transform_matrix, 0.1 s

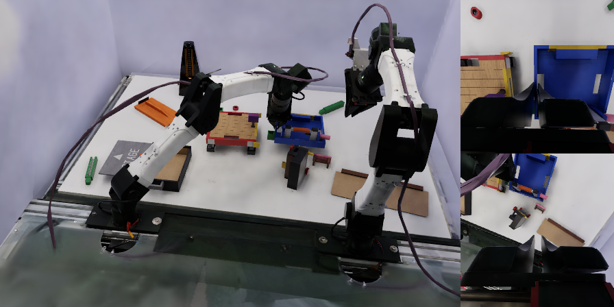R 261 -265 245, 50 29 -82, 34 -93 -13, 14. L 428 -71 65, 60 5 -79, 3 -100 -5, 6. Camera -714 -79 863, 77 11 -63, 14 -99 0
right matrix: 0.801 0.336 0.496 0.261 0.210 -0.933 0.293 -0.265 0.561 -0.131 -0.817 0.245; gripper: 0.014
left matrix: 0.796 0.030 0.604 0.428 -0.003 -0.999 0.054 -0.071 0.605 -0.045 -0.795 0.065; gripper: 0.006

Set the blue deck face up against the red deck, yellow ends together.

right matrix: 0.622 0.434 0.651 0.267 0.264 -0.900 0.348 -0.266 0.737 -0.045 -0.674 0.254
left matrix: 0.847 -0.006 0.531 0.417 0.002 -1.000 -0.015 -0.057 0.531 0.014 -0.847 0.100; gripper: 0.000
